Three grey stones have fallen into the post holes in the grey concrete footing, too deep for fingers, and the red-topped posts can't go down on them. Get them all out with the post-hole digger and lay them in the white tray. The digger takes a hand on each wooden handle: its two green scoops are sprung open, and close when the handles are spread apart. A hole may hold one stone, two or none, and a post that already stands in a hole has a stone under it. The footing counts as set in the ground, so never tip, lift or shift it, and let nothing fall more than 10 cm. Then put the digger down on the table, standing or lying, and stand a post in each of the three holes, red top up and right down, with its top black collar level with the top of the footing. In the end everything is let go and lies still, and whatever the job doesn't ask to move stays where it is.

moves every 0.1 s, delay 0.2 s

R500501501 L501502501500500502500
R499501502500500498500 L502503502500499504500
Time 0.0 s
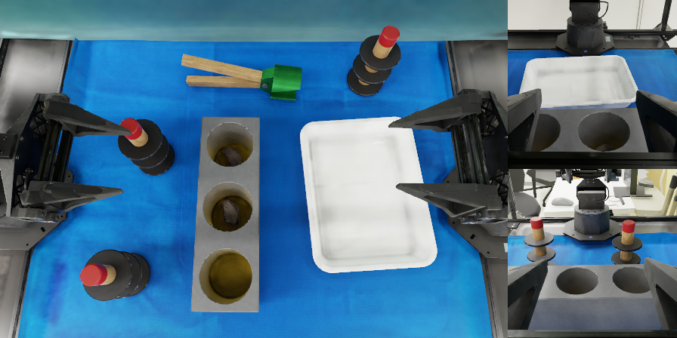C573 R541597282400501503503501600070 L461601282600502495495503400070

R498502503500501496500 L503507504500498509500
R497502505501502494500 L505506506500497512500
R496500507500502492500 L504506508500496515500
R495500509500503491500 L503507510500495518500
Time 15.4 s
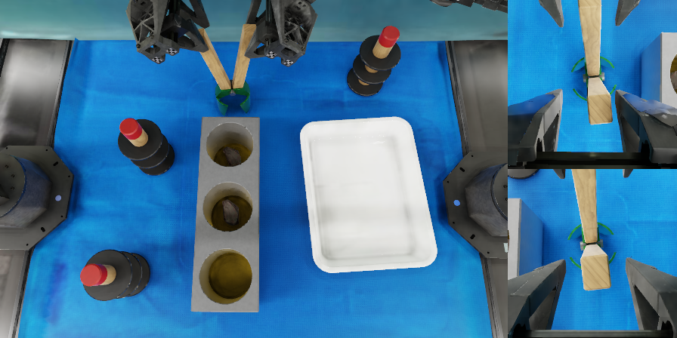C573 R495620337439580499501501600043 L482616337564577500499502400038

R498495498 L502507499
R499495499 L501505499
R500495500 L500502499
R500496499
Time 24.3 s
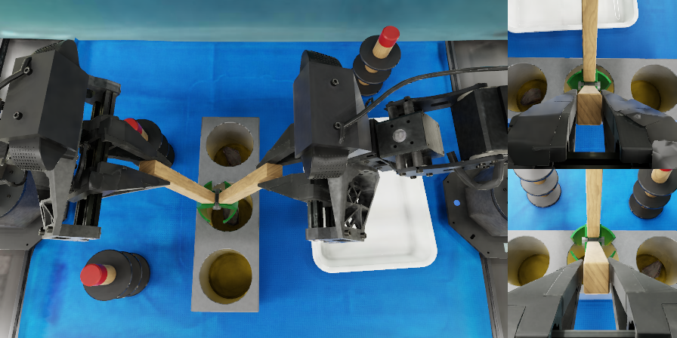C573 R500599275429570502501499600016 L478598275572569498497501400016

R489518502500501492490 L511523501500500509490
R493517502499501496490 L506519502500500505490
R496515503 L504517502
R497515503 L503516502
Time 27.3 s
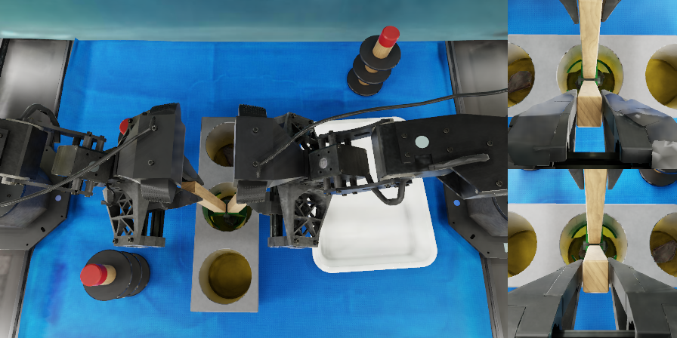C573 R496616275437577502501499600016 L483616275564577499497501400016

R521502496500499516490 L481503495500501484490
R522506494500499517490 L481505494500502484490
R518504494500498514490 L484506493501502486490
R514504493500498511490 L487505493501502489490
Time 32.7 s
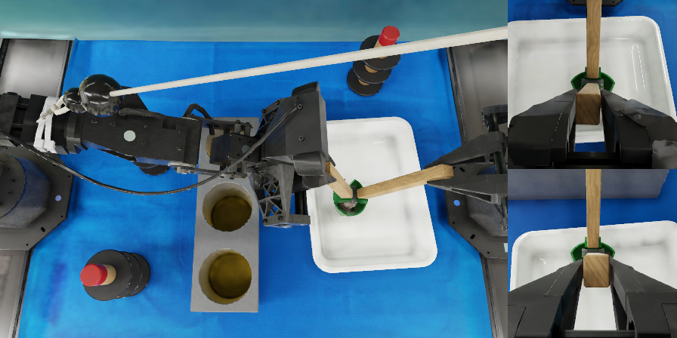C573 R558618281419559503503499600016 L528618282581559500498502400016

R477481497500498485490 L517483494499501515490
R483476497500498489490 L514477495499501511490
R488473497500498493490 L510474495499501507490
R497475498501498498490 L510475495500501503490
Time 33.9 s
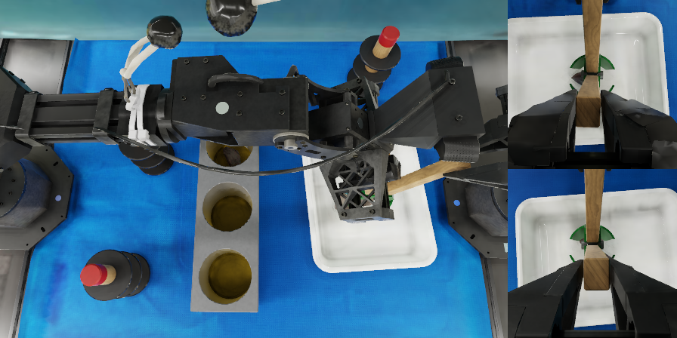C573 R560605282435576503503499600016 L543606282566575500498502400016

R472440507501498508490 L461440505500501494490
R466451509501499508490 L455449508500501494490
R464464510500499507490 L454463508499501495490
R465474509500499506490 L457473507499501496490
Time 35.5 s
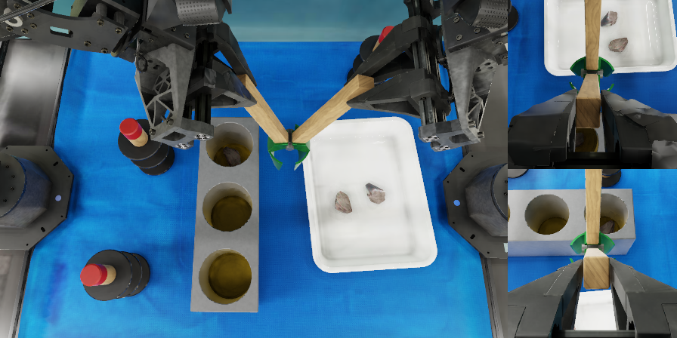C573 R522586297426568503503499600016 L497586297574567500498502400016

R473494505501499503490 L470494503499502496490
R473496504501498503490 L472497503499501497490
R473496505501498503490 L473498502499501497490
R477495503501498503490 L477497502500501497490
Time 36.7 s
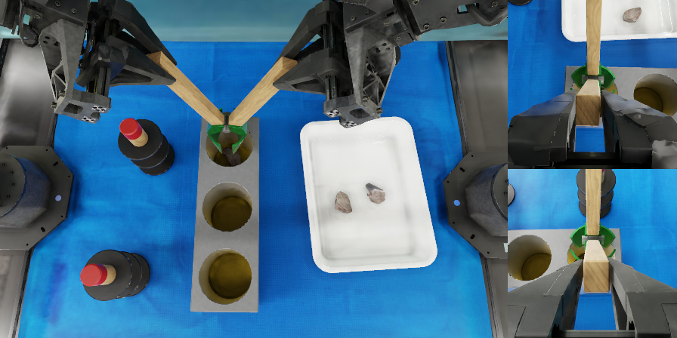C573 R505589303425566503503499600016 L477588304576565501499503400016

R492495497501498502490 L496502495
R494494497501498503490 L497501495
R495492498501499503490 L499500495
R496492497501499503490 L500498495
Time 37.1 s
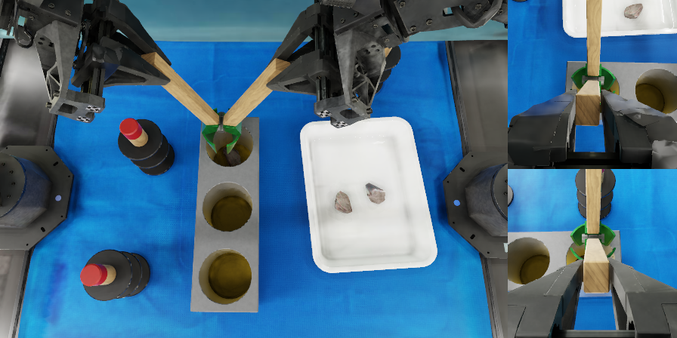C573 R503591303425566503503500600016 L476589304576565501499503400016

R496491497501499503490 L500499494
R496491497501499503490 L500499494
R497492496501498502490 L500500495
R497492497 L501500495
R498492497 L501501495
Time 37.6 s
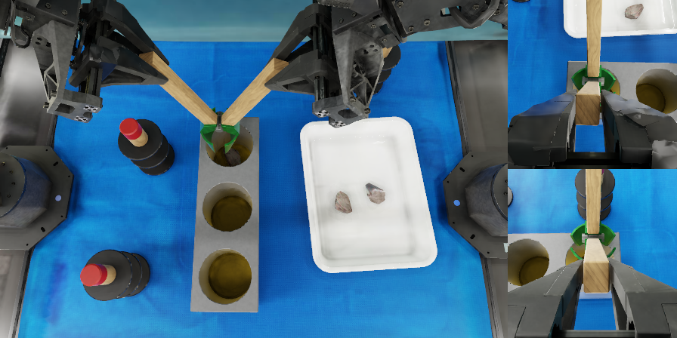C573 R503591303425566502503500600016 L475588304577564501499503400016

R498493497 L501501496
R499495498 L500502498
R499496499 L500502498
R500497499 L500502498
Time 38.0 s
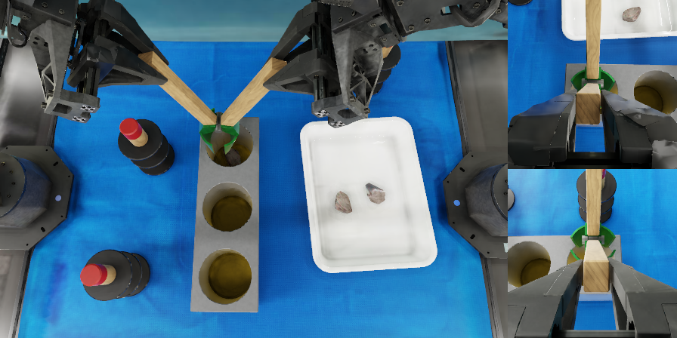C573 R502590303424565502502500600016 L476588303577563500498502400016

R500498500 L500502499
L500502499
L500503500
hold
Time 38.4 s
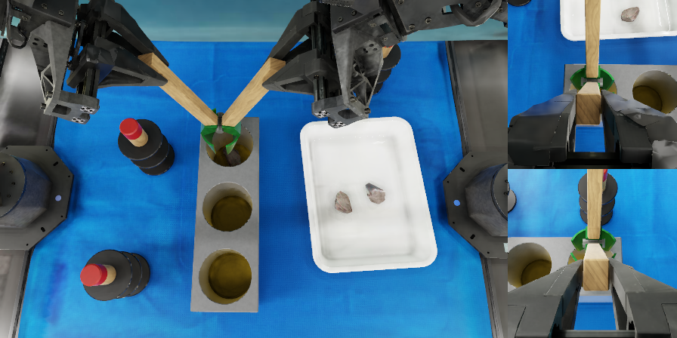C573 R502589303424565502502499600016 L476588303577563500498502400016

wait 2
R500503501 L501505500
R500507501 L501510500
R499518501500501499490 L502520500499500502490
R498528500500501497490 L503527501
R493533501500501492490 L509529501499500507490
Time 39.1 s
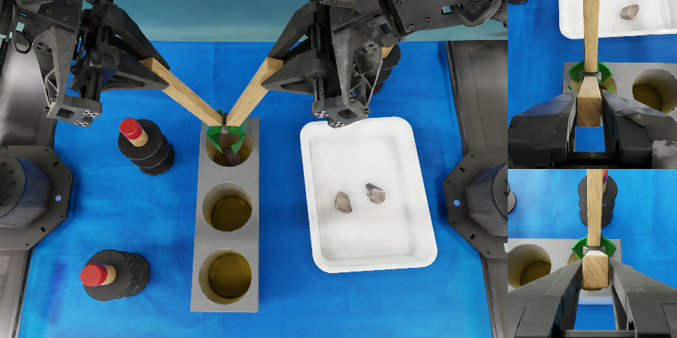C573 R502590303423564502501498600016 L476591303577564499497502400016

R488533500499500487490 L515529501500500512490
R486535500499500485490 L517530500500500514490
R488530501500501487490 L516524502501500511490
R492521501500501492490 L512515503501500506490
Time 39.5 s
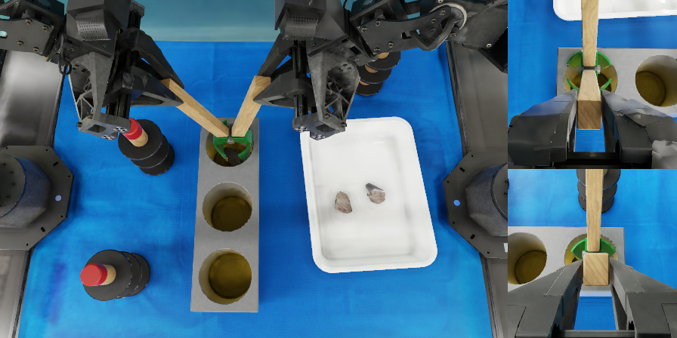C573 R498601302431573502501498600016 L479602302568573499497501400016

R497518501500501495490 L507513502
R499516502 L505512502
R500516502 L504512502501499500490
R501517501 L503513501
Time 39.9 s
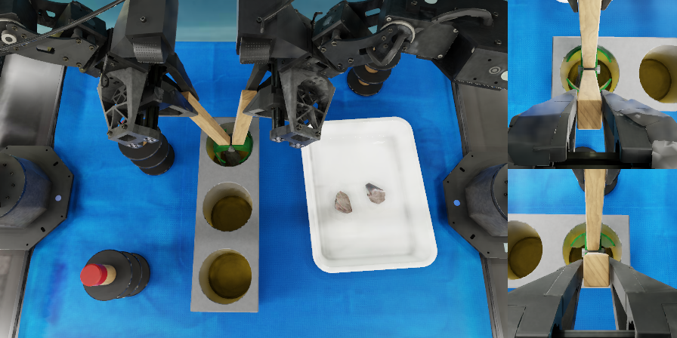C573 R496607302437577502501498600016 L481608303564577499497501400016

R502515501 L502513501
R502513501 L501510502
R502513501 L501510502
R502513501 L501509502
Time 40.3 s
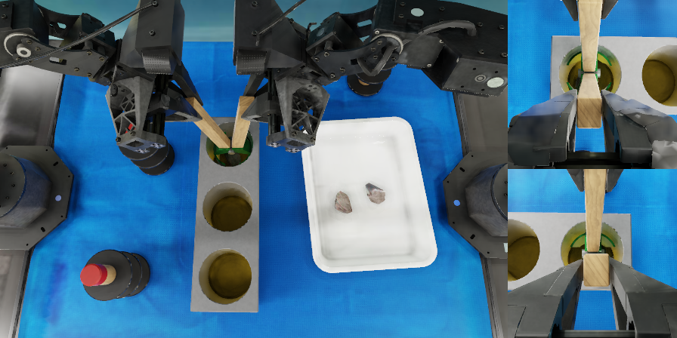C573 R495611302437577502501498600016 L482612303564577499497501400016

R503514501 L501510502
R503511501 L501508502
R502507501 L501505501
R503506501 L501503501
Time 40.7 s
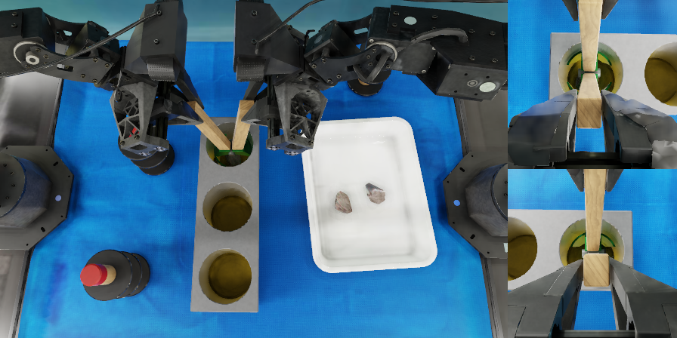C573 R495613302437577502501498600016 L482614303563577499498501400016

R502505501 L501501502
R503505500 L501502502
R503505500 L501501502
R502504501 L501501502
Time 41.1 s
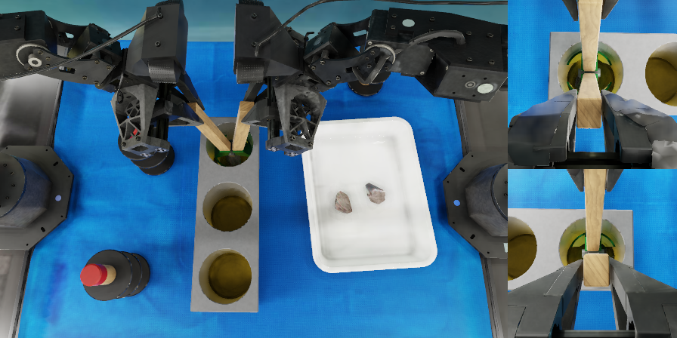C573 R495614302437578502501498600016 L482615303563577499498501400016

R502502501
R502502500
hold
L501498500
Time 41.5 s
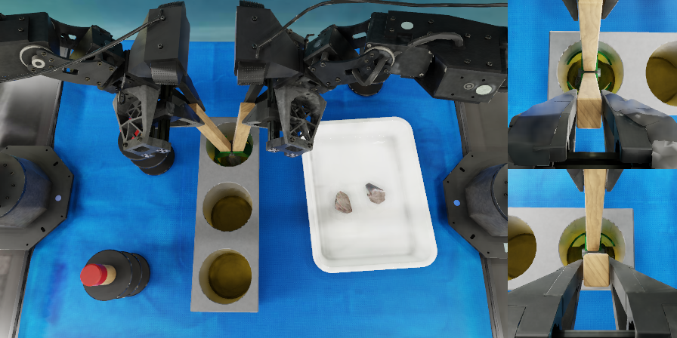C573 R495615302437578502501498600016 L482616303563578499497501400016

hold
L500498500
L500498501
L500498501
hold
L500498500
L500498500
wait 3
R503500501500500501490 L498499500500501498490
R506501501500500503490 L496500500500501496490
R512502502500500509490 L490501502500500491490
R517505504500500513490 L485502503500499487490
R519505505501501516490 L483503503499499484490
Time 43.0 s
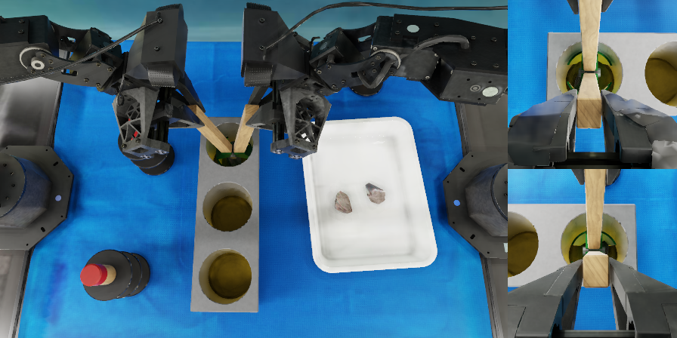C573 R498616302434575502501499600016 L481616302566575498496501400016

R520507504501501516490 L483505503499499483490
R518507504500501514490 L485505502499499486490
R515507504500501511490 L488505502498498489490
R508499503499501506490 L493498501498498494490
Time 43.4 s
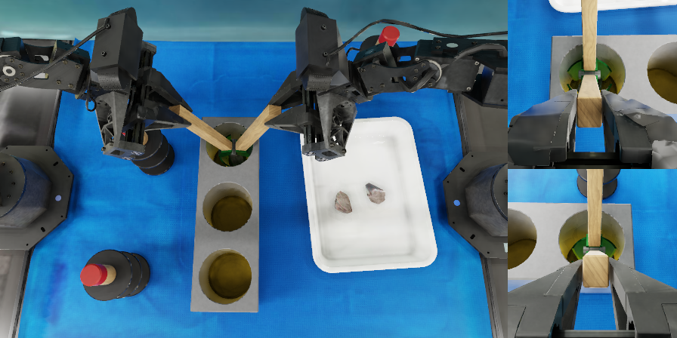C573 R504617303422563502501498600016 L476617303578562498495503400016

R505493503499502503490 L494494501497498498490
R504479504 L494481503
R504467505 L494469504
R504454506 L493457504
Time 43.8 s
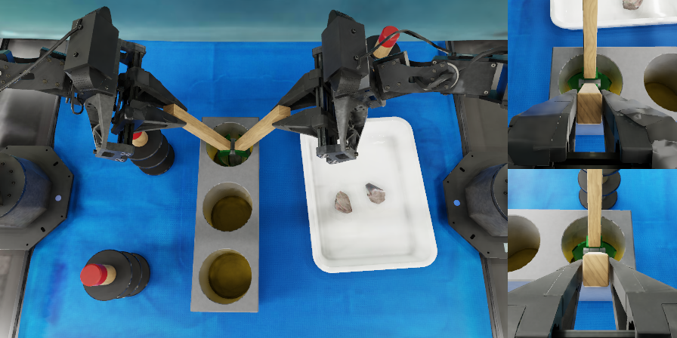C573 R506614302417556502502500600016 L476613302584555498497502400016

R504448506 L493450505
R504445507503499499490 L493447506
R504446507503499499490 L493448506
R504457507 L494459506
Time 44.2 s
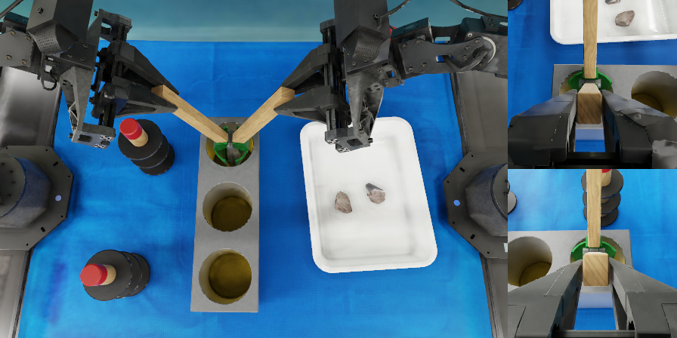C573 R506598301417556501502501600016 L476597302584555497496500400016

R503468507 L494470506
R503481506 L495485505
R503490506 L495494506
R504496506 L496500506
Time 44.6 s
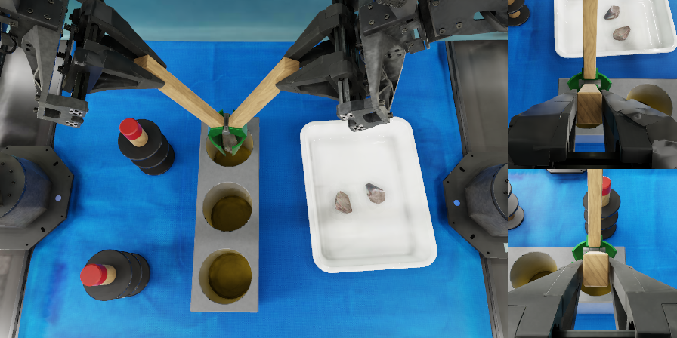C573 R506586301417556501501501600016 L475585302584554497496501400016

R503497506 L496500506
R503497507 L496501507
R503497506 L496501506
R503498507 L496501506
R503498507 L496501506
R504498506 L496501506
R503498507 L496501506
R503498507 L496501506
R504498507 L496501507
R504498506 L496501506
R509498506 L501501506
R515498505 L507501505
R529499504 L520502503
R540500502 L531502502
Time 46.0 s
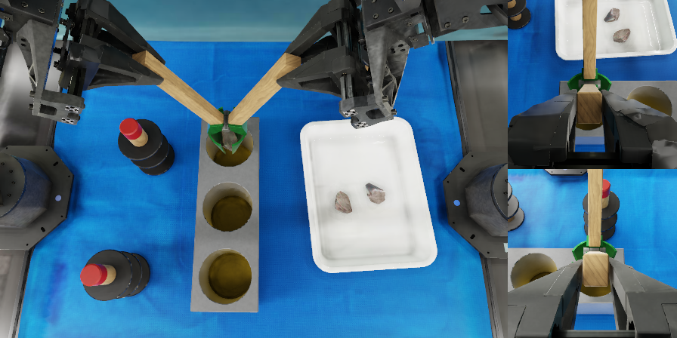C573 R506586302417556501501500600016 L476585302584554497496501400016

R533499503 L524502502
R535500503 L525503502
R539502502 L529503501500499501490
R545502501502501500490 L534505501
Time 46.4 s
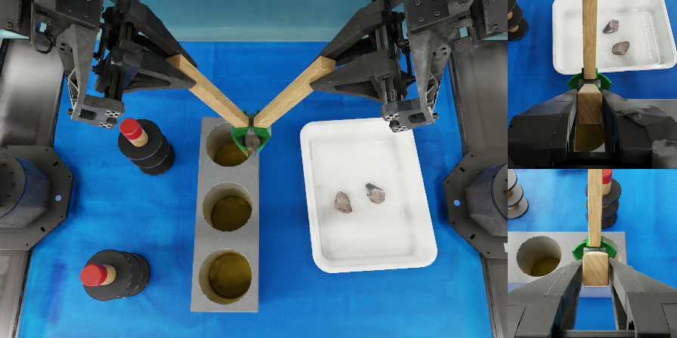C573 R517585300417556500501500600016 L486585300584554497496501400016

R546506501 L535507500
R546511501 L535511500
R543513501 L532513501
R541517502 L530518501
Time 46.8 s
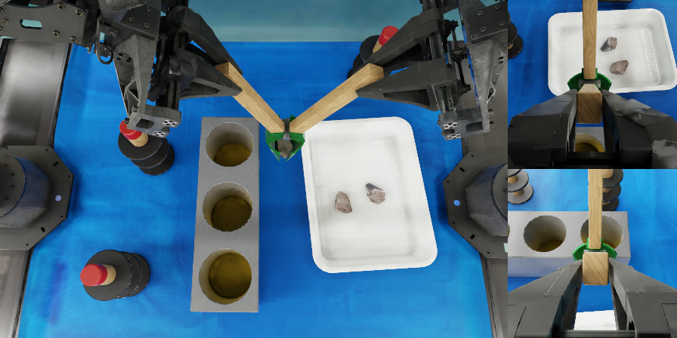C573 R531587298416555500501501600016 L500587299585553497496501400016

R540522502 L529523501
R538526503 L528525501
R536529502 L526529501500499503490
R534532502 L524532501500499503490
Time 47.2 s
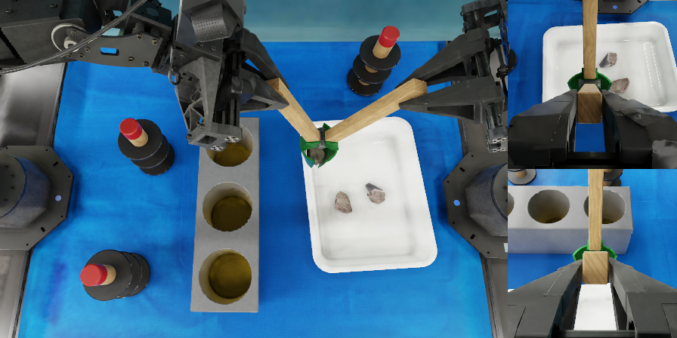C573 R544593297416554500500500600016 L513592297585553498496502400016

R529531503501502498490 L519530501500499503490
R524535504501502498490 L515534502500499503490
R522540504501502497490 L512539502499499503490
R515533505500502496490 L505532503499499504490
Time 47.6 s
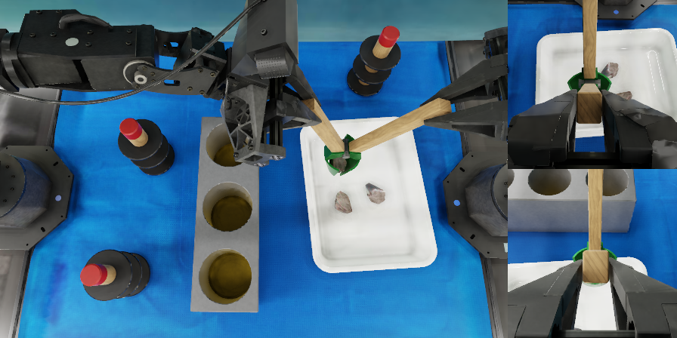C573 R552600296415553501501499600016 L522600296585552498496502400016

R510532505500501496490 L500532503499499504490
R507535506500501496490 L497534503499499504490
R503532506500501494490 L498531504499499505490
R499525506499501492490 L499525503499499507490
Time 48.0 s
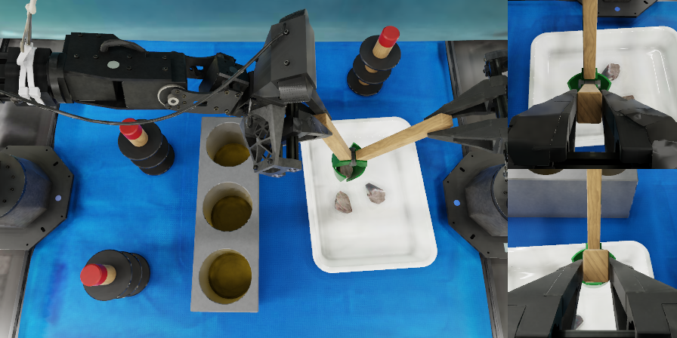C573 R557610295414552502501498600016 L526610296585552498497503400016

R492516505499500487490 L503517504499499513490
R486509504499500484490 L508509504499499516490
R481494504500499483490 L513493502500500517490
R478483504501499484490 L517481502501500515490
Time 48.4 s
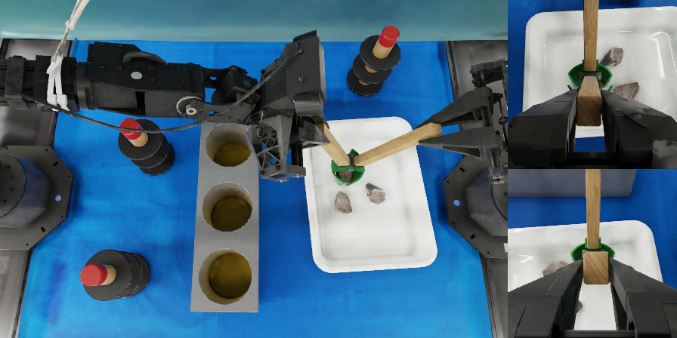C573 R557617296422562502503500600016 L527618296578562498497501400016

R481472505502498488490 L512469503501499511490
R484463505502498492490 L506461502501500507490
R483460512502498496490 L495457511500500503490
R479461520 L487460518
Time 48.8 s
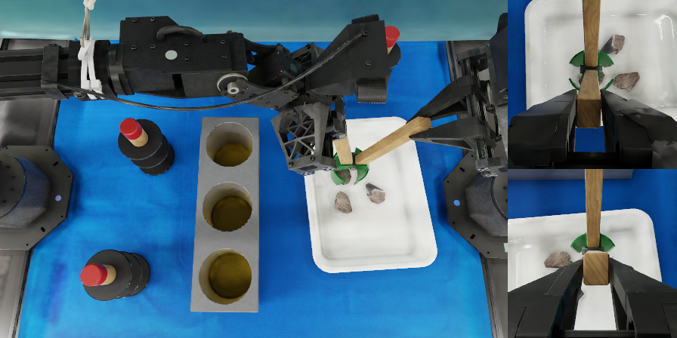C573 R552609296432573502503499600016 L532610297568573499497501400016

R474472529 L479471527
R471480534 L474477532
R470486534 L472482532
R469491534 L471486532
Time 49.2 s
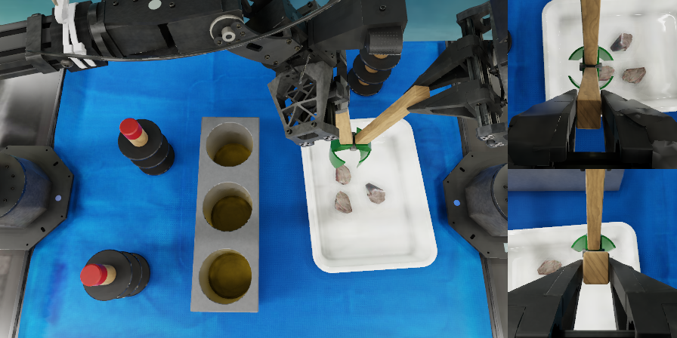C573 R546600304434575502502499600016 L528601305567575498496502400016

R468493535 L470490532
R467495536 L469491534
R475496527 L477492525
R475496527 L477492525
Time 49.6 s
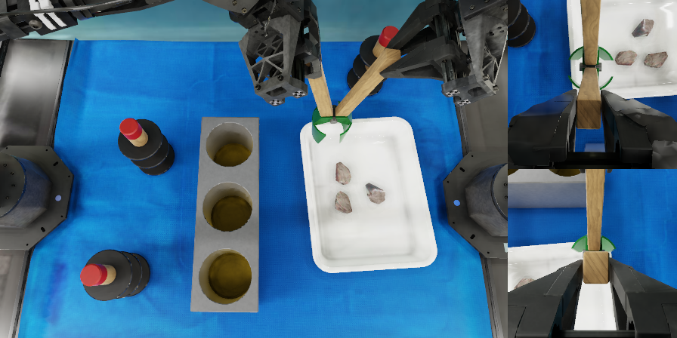C573 R537598315434575502502499600016 L520600316567575498496502400016

R472496530 L474492528499499500490
R468496536501499500490 L470492534
R475496528 L476492524
R475496527 L476493524
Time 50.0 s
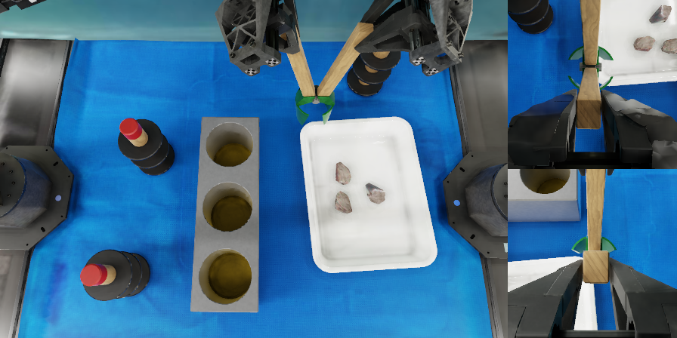C573 R531598323434575502503500600016 L514600324566575498495501400016

R473497530 L474493527
R470496536 L470493534
R477496527 L477493524
R477500526 L477496523
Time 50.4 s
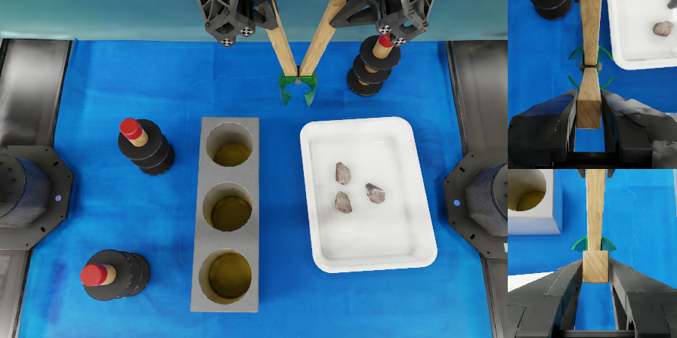C573 R522598334435576502503499600016 L506600335566575498495501400016

R474504528 L475501526499498500490
R473506530 L475501527
R475512529501499501490 L476510525
R476518526 L478515524
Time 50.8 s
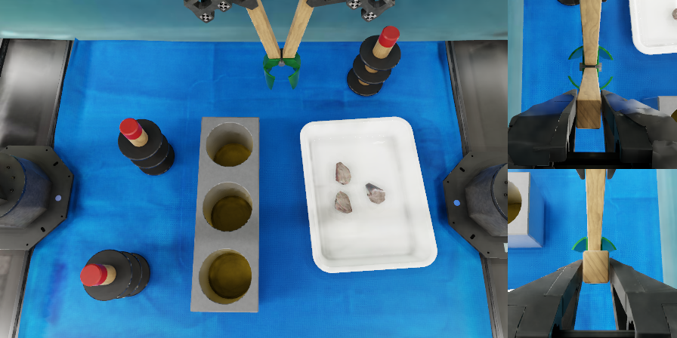C573 R516600343435576502502500600016 L499602343565576498496501400016

R479518522 L482515520499499500490
R484518517501499500490 L486514515
R488518513 L490516511
R490519511 L493516508
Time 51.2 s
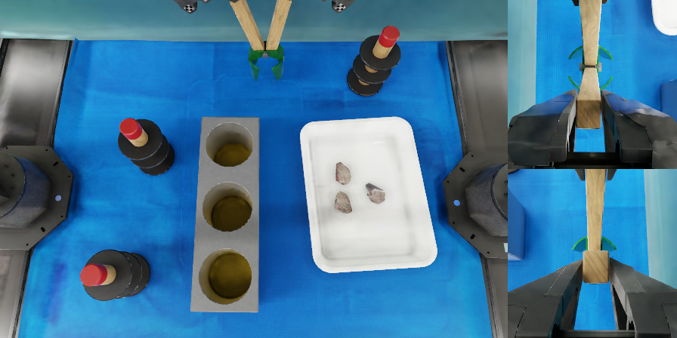C573 R509606350435576502502499600016 L493608350565576498496501400016

R492517509 L494514507
R494511506 L496508504
R495511505 L498508503
R496511504 L498509502
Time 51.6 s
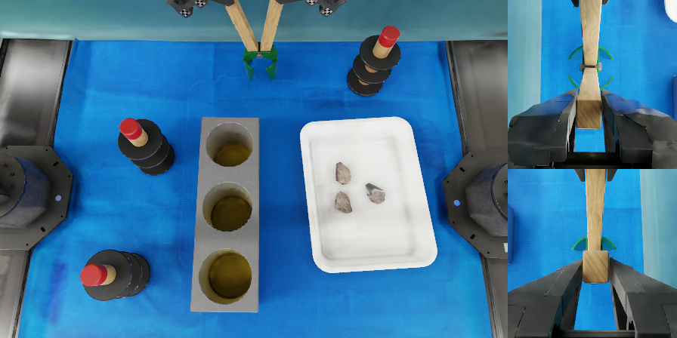C573 R508611352435576502502499600016 L492612353565576499496502400016

R496512504 L498509501
R496512503 L498509501
R497510503 L499507500
R497509502 L499507501
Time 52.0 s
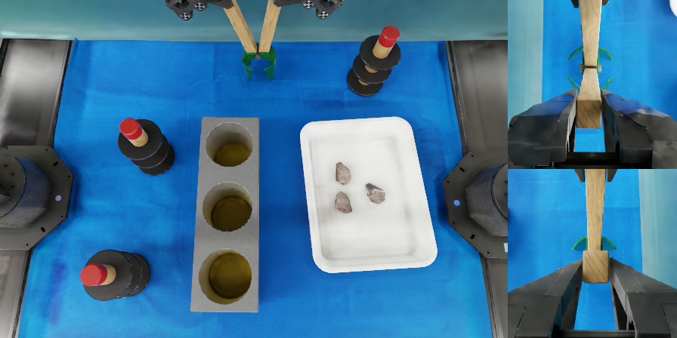C573 R507614353435576502502499600016 L491615354565576499496502400016

R498509502 L499507500
R498507501 L499504499
R498505501 L499502499
R498504502
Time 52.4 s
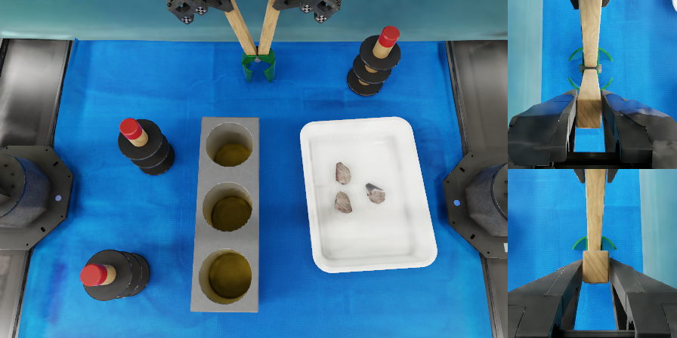C573 R507616353435576502502499600016 L491617354565576499496502400016

R498504502
R498503501
R499502501
R499501502
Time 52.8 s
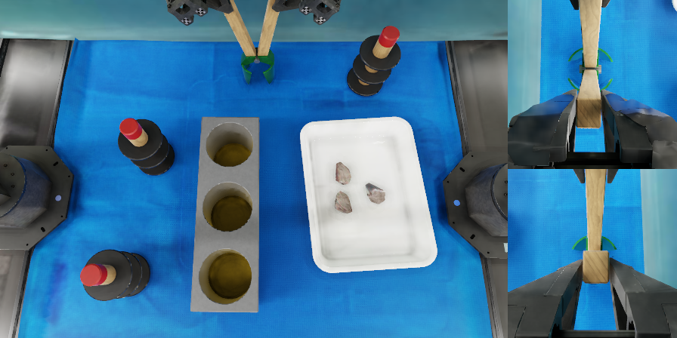C573 R506616353435576502502499600016 L491617354565576498496501400016

R500502502
R500501501
hold
hold
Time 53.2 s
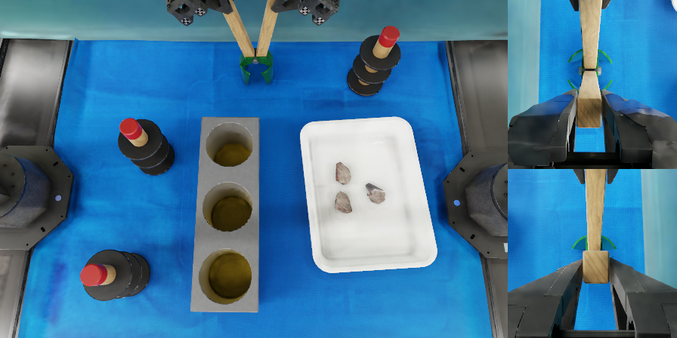C573 R506617353435576501502499600016 L491618354565576498496501400016

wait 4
R500502501 L500501500
R500503501 L500503500
R500504501500500499520 L500503500501500500520
R500502500500501500520 L501502499501500500520
R500499500500501500516 L500501499501500501516
R499498498 L500502499
R499497498 L499503499
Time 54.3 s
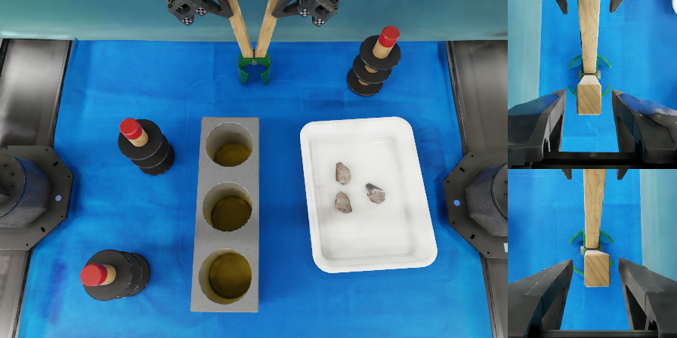C573 R506618354436577502501498600034 L491618354566575499497500400035

R499498497 L499502499
R499498497 L500502498
R501492499499501501508 L498497499500501500507
R504488499499500501508 L496492499500500500507
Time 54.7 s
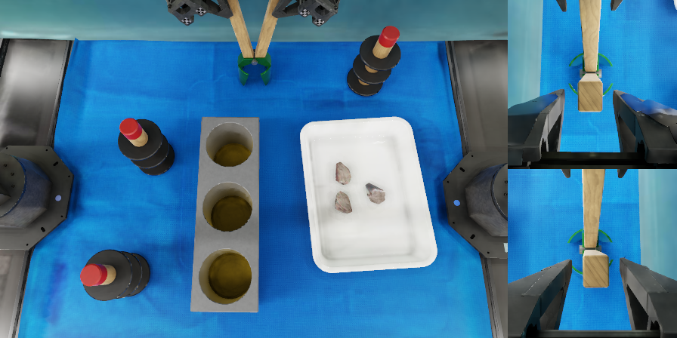C573 R506618354436577502501498600034 L491618354565576499497501400035

R511476499500501501521 L492480497500500500518
R515465499501502501517 L489468496501500499515
R524461501502506501521 L490462486502500499520
R529465501502509500513 L491460480503499499513
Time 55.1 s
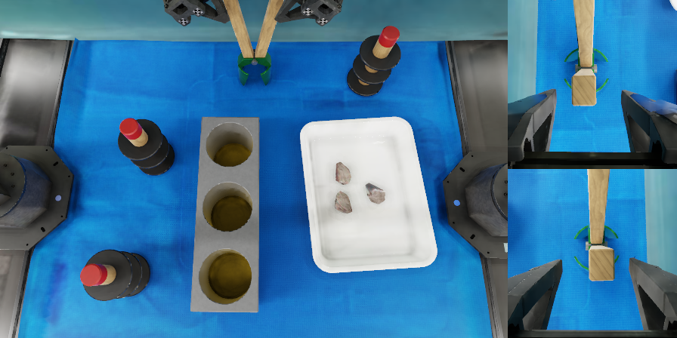C573 R509615353437578501502501600056 L489615352564577497496499400055

R523475500502508500507 L495470482503500499507
R524489499501510499500 L499479473503501498500
R526497498500512499500 L500485466
R529499499500514499500 L500487461503500498500
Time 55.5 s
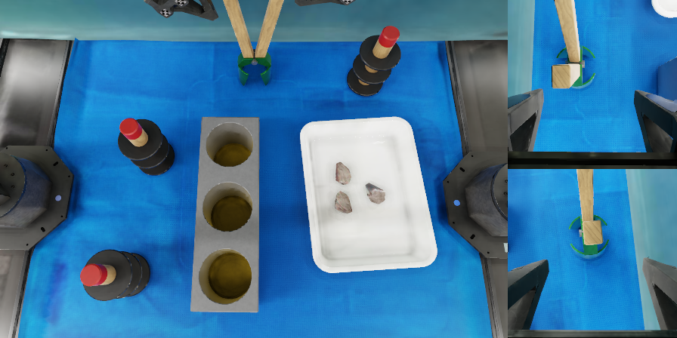C573 R517606353438578509513499599068 L486606346565576499498501400067

R531501499501514499500 L499491458
R531502498501514499500 L497493459503500498500
R532503498501515499500 L496495459
R522502499501510499500 L498497472
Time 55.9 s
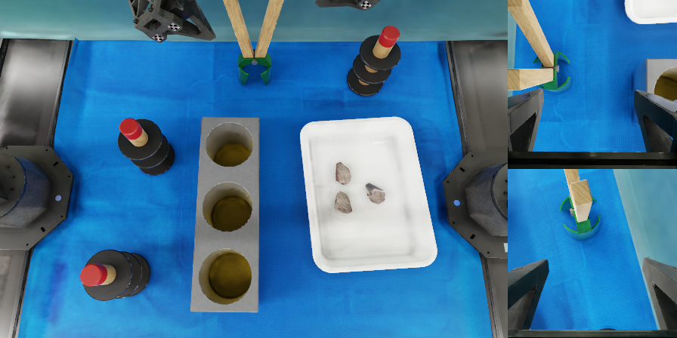C573 R527606353441578519530499595068 L486601332566575501498503400067

R523504498501510500500 L496499472502501498500
R526507497501512500500 L493500469502500497500
R531507496502514500500 L491497462502500497500
R522506499502510500500 L495499472
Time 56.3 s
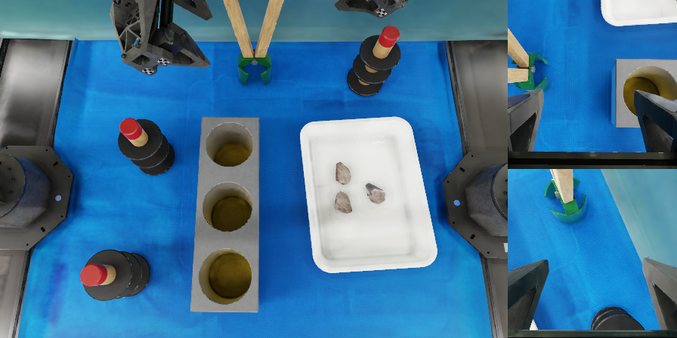C573 R535607352444578528543499590068 L484600321568573503499505400067

R522507498502510501500 L493500473501502497500
R527510497501512501500 L489502471501501497500
R532511495501514501500 L487501464501501496500
R523508497501509500500 L493501472501502497500
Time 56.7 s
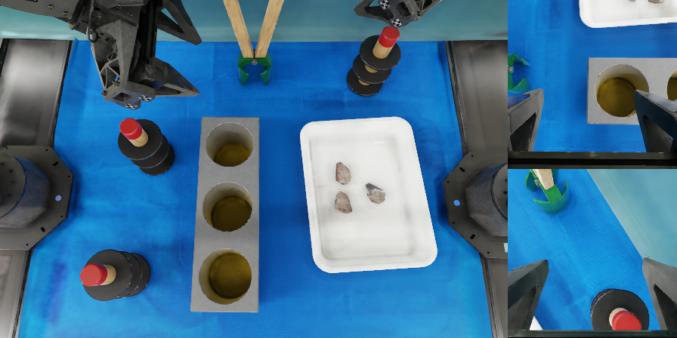C573 R544609350447577537556499583068 L481598310571570503498506400067

R522510496502509501500 L491503474501503496500
R526514495502511502500 L486505474500502496500
R531516494502513503500 L483504466500503495500
R522512497502509501500 L490504475500502497500
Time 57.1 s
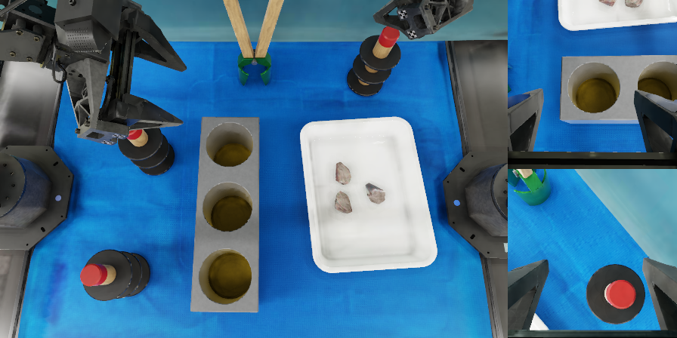C573 R552611348450574545566499575068 L477597299575566502496506400067

R517515498502507500500 L489506476500503496500
R515519498501506501500 L485508475499503495500
R515521498501507501500 L482508471499504494500
R511518500501505501500 L488507477499504496500
